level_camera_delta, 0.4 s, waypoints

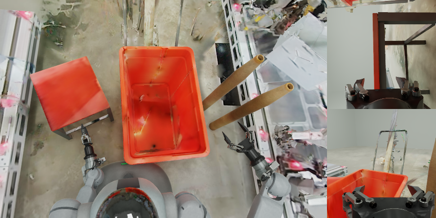R 462 845 190, -51 17 84, 86 0 52, 96. L -275 1202 242, -31 0 95, 1 100 0, 73. Camera 1533, 16 94 29, 99 -17 0

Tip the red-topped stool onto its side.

R500500500500500500501 L468502590500491501500
